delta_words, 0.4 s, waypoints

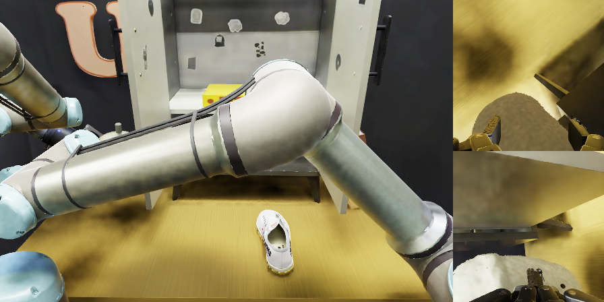R -294 390 771, 30 37 88, -12 93 -35, 0. L -382 403 877, 74 66 14, 36 -56 75, 70. Camera 591, -1 40 92, 100 2 0

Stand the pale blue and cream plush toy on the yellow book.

R right 8 up 52 near 69 ccw 8 close 1 L up 53 near 81 ccw 6 tipleft 1 open 1
